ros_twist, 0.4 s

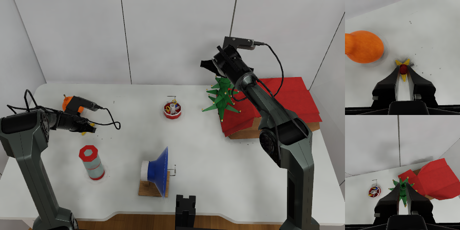R 519 -159 263, 62 -16 -77, -22 -97 2, 13. L 452 361 34, 52 -20 -83, -38 -92 -2, 17. Camera -235 9 980, 62 1 -79, 2 -100 0

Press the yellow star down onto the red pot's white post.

right_twist: {linear: {x: 0.000, y: 0.000, z: 0.000}, angular: {x: 0.00, y: 0.00, z: 0.00}}
right_gripper: {position: 0.000}
left_twist: {linear: {x: 0.000, y: 0.001, z: -0.001}, angular: {x: -0.01, y: 0.00, z: 0.00}}
left_gripper: {position: 0.000}
